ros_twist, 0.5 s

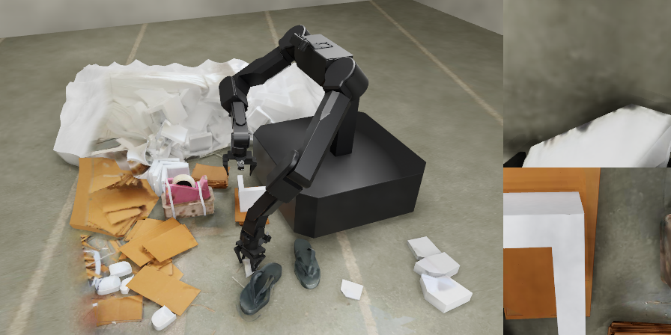R 340 -11 204, 7 3 -100, 96 -26 6, 93. L 420 335 18, 18 10 -98, -43 90 2, 63. Camera 810 1493 1309, -27 -78 -56, -94 33 0

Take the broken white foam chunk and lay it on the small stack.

right_twist: {linear: {x: 0.046, y: -0.009, z: 0.044}, angular: {x: 0.47, y: -0.29, z: -0.03}}
right_gripper: {position: 0.094}
left_twist: {linear: {x: 0.023, y: -0.086, z: 0.151}, angular: {x: -0.10, y: -0.05, z: 0.51}}
left_gripper: {position: 0.059}
